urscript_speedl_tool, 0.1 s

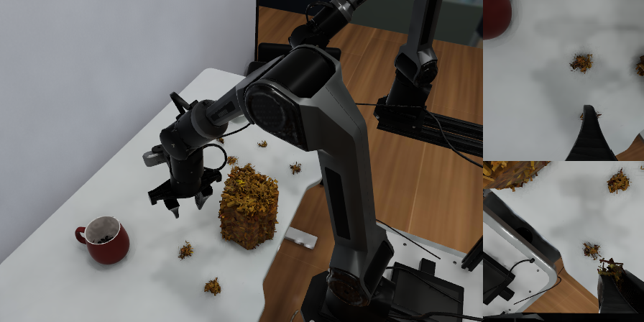R 118 596 721, -2 100 -2, -31 1 95, 12. L -114 606 474, -8 100 5, 88 5 47, 45. Camera 780, 0 71 71, 100 0 0

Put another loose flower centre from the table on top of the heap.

speedl(in_tool([0.116, -0.096, -0.018, 0.04, 0.03, -0.23]), a=5) # right
rq_move(255) # right
speedl(in_tool([-0.003, -0.033, 0.133, 0.00, -0.06, 0.04]), a=5) # left
rq_move(139) # left
